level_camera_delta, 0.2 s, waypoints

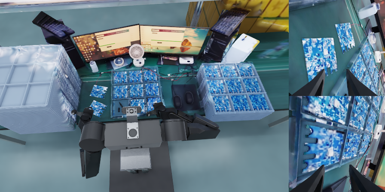R 78 1145 499, -28 70 65, -23 -71 67, 39. L -423 1128 462, -7 61 79, 40 -71 58, 35. Camera 1250, -1 89 46, 100 1 0

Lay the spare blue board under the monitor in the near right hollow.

R513485507505498498501 L500500500500500500499
